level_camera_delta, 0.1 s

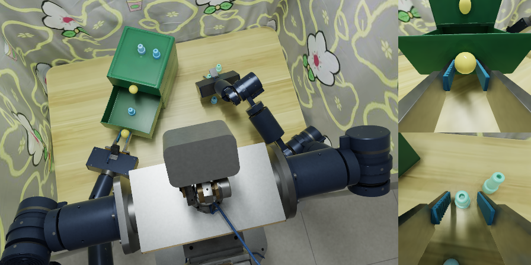R 46 1196 559, -22 77 60, 94 0 33, 43. L -274 1112 286, 22 29 93, 97 1 -24, 31. Camera 1227, 0 97 26, 100 0 0

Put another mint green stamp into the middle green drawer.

R500499500500500500457 L500500500500500500469
